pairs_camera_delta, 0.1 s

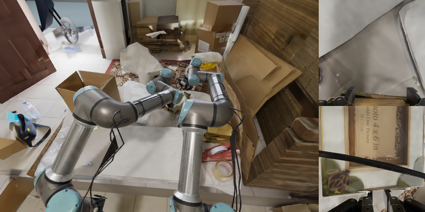R 201 -143 1275, -17 51 84, -75 -62 22, 23. L 37 11 1150, -2 70 71, -78 -46 43, 88. Camera 917, 1 -69 -72

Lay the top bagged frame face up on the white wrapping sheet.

R: position x=-10 y=-10 z=-31 rotation rx=-0.3 ry=-0.2 rz=+0.1 grip=-1 | L: position x=-4 y=-17 z=-31 rotation rx=+0.6 ry=+0.2 rz=-0.5
